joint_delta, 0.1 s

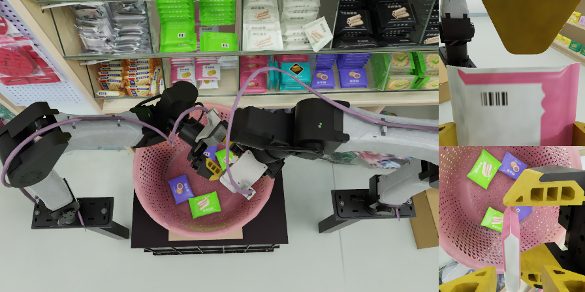R joints 81 90 93 -69 3 -62, 63 -48 252, 11 40 -91, 59 71 38, 30. L joints -59 100 52 22 66 14, 75 -24 192, -60 -78 -17, -80 58 16, 71. Camera -173 -3 979, 34 1 -94, -3 -100 -2

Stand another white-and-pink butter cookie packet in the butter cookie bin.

R497511463534504501501 L500500500500500500498
